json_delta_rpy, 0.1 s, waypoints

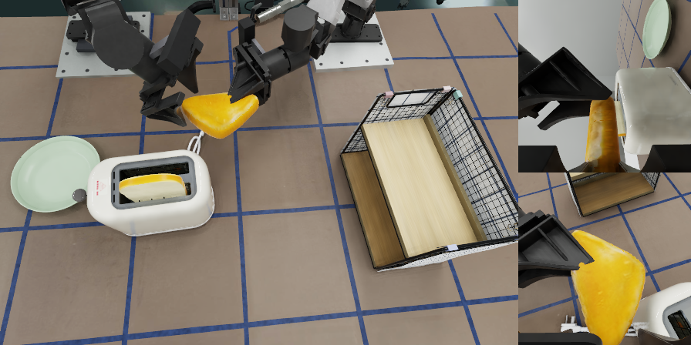R 416 -92 220, 14 67 -73, 96 -27 -7, 74. L 420 -5 222, 46 -88 -5, -4 4 -100, 27. Camera 778 -5 702, -41 8 -91, 6 100 6

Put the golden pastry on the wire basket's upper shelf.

{"right": {"position": {"x": -10.6, "y": -48.2, "z": 22.9}, "rotation": {"roll": 0.9, "pitch": -3.1, "yaw": 0.0}}, "left": {"position": {"x": 12.3, "y": 37.8, "z": 22.6}, "rotation": {"roll": 0.5, "pitch": 2.1, "yaw": 10.9}, "grip": 0.35}}
